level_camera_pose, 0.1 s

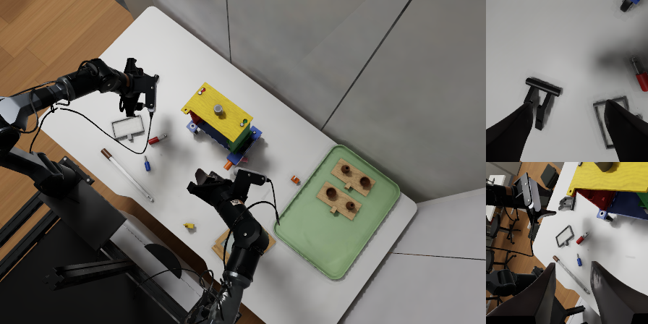R -91 887 162, -49 56 67, 71 70 -6, 34. L -300 1033 440, 19 96 21, -2 22 -98, 71. Camera 1191, 0 98 22, 100 0 0
R477722290451556567571570494034 L425758360519596521498522402071

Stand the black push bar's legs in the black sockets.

R478722292451555567570571494035 L423760367515597517490518402072
